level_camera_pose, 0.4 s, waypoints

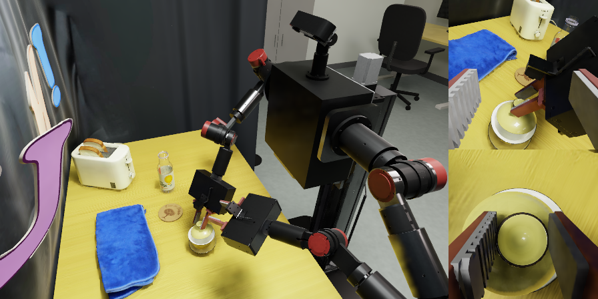R -79 733 651, -33 87 -37, -73 0 68, 27. L -15 597 568, -74 31 60, 54 -26 80, 50. Base. Head 0 57. Camera 847, 0 56 83, 100 0 0
R480683413467587463427500568027 L496649392426531560554474580050 B500500500 E500500

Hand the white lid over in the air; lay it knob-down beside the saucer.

R478675415481583447443534575022 L496649393426530560554473580050 E500499
